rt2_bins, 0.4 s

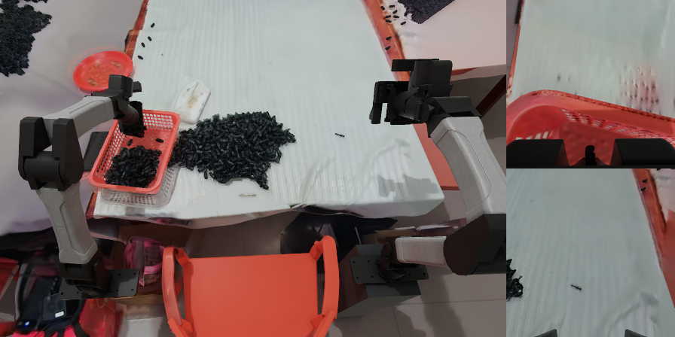R 340 -390 226, 76 -1 -65, -2 -100 -1, 74. L 474 337 24, 49 3 -87, 7 -100 1, 9. Camera -183 -11 845, 52 -3 -85, -5 -100 0

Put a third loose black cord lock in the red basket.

0 128 128 128 128 128 128 0 128 127 128 128 128 128 185
